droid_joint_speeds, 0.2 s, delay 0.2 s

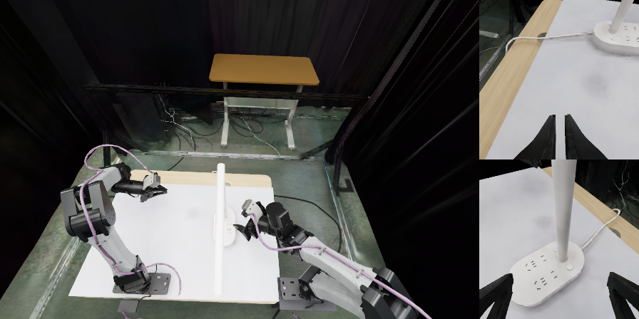R joints 40 62 26 6 -17 -9, 220 -55 159, 43 76 -48, 87 -49 -1, 84. L joints 22 111 74 -64 55 102, 343 296 119, 20 -80 -56, -97 -26 2, 7. Camera -87 -34 904, 62 0 -78, 3 -100 3

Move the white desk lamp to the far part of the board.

[0.13, 0.87, 0.12, 1.10, 0.08, 0.14, 0.34, 0.00, 0.00, 0.00, 0.00, 0.00, 0.00, 0.92]
